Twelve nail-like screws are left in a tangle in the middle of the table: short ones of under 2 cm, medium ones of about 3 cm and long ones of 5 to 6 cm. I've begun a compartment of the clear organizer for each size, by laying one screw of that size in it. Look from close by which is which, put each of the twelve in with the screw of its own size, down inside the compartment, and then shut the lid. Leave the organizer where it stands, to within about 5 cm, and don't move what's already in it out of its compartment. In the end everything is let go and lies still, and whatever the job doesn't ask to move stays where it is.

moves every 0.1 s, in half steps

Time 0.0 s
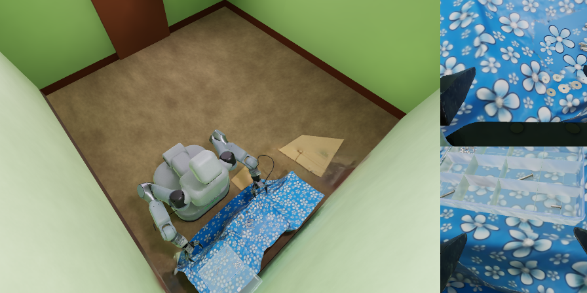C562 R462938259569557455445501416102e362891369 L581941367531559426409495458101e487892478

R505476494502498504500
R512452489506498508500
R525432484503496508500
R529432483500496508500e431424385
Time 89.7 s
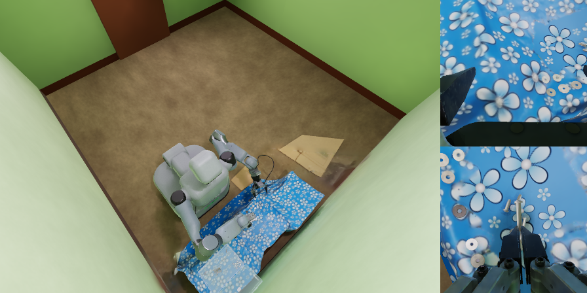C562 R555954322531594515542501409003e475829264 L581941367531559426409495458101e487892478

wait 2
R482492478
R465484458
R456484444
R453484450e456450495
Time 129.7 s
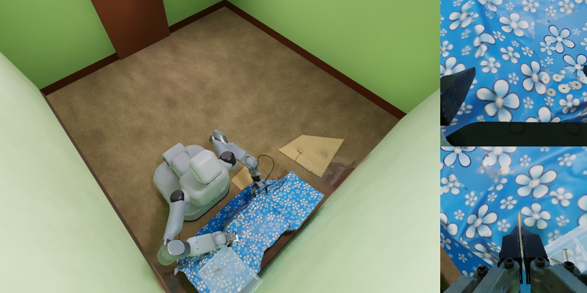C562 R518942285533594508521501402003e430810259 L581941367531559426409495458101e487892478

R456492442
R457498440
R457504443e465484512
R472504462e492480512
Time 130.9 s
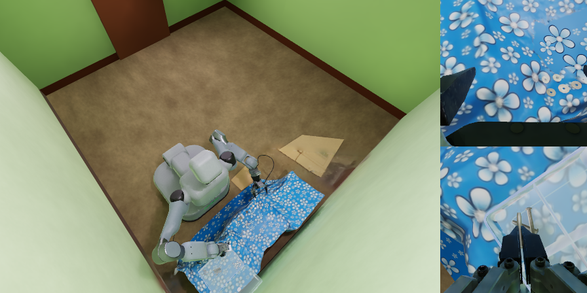C562 R508951271533594507520500402003e425811259 L581941367531559426409495458101e487892478

R499516499
R499516499
R499516499
R500512497
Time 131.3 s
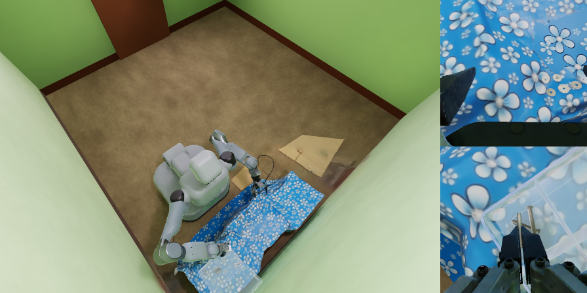C562 R508953271533594507520500402003e426812258 L581941367531559426409495458101e487892478

R500506497
hold
hold
hold
R500502500500500500509
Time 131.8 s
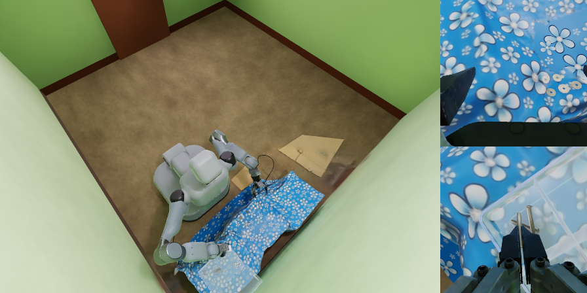C562 R508954271533594507520500402004e426812258 L581941367531559426409495458101e487892478

R500502500500500500509
R500502500500500500507
hold
hold
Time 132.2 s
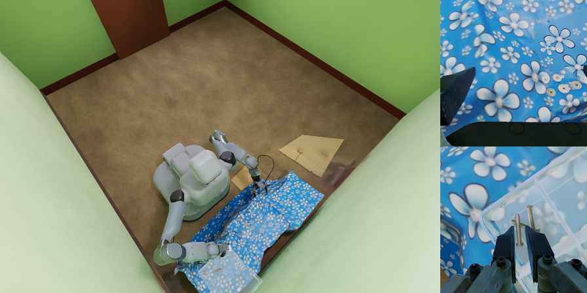C562 R508954271533594507520500402012e426812258 L581941367531559426409495458101e487892478

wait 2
R500472500
R500444500
R515438513
R526450528
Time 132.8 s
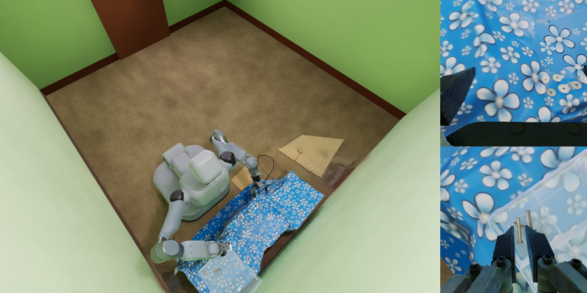C562 R509945272533594507519500402012e424807261 L581941367531559426409495458101e487892478

R538470545
R543486551
R541502556501500501500e565492502
R541510556e571496502
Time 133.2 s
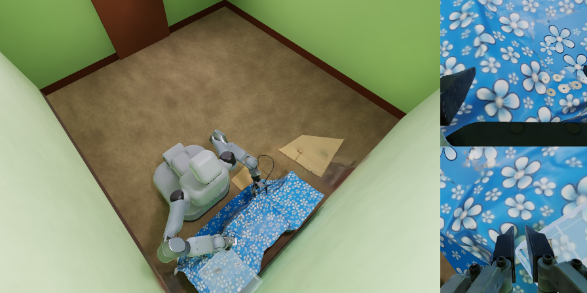C562 R518943282533594506518500402012e433805262 L581941367531559426409495458101e487892478

R543516554
R543518554
R541520553501502499500
R543522551
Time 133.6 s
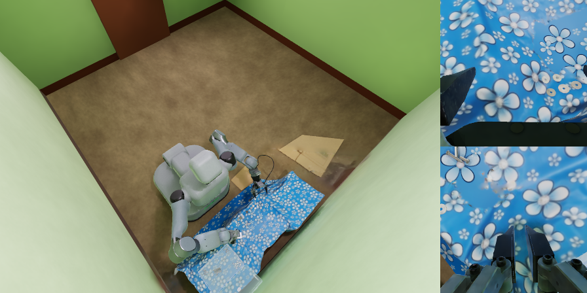C562 R527946292534594506518500402012e447808261 L581941367531559426409495458101e487892478

R540524552
R541524550
R541526550
R543526551501502501500
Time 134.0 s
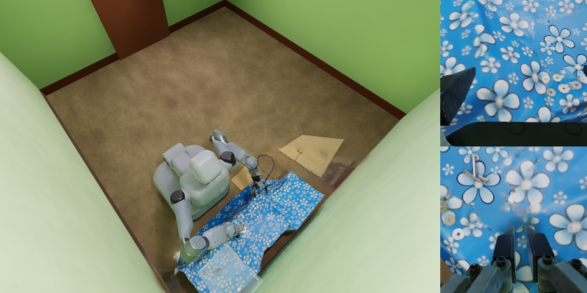C562 R536952302534594506517500401012e460814262 L581941367531559426409495458101e487892478

R544526550
R544524550e542558495
R526514528e512552484
R522514530
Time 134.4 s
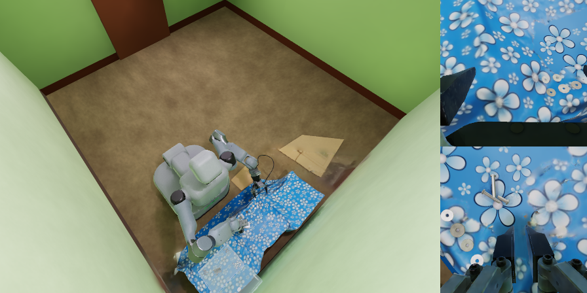C562 R543956310533594506517500401012e468822262 L581941367531559426409495458101e487892478

R526516525
R525516533
R514508518e504538490
R512506513e496542486
